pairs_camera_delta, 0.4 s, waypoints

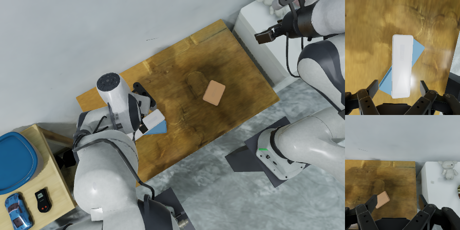R 307 -274 794, -24 -19 95, 84 -53 11, 87. L -144 31 1013, 11 36 92, 63 70 -35, 88. Camera 1103, 0 -23 -97

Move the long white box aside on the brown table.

L: position x=+11 y=-6 z=+9 rotation rx=-0.9 ry=+1.6 rz=+2.2
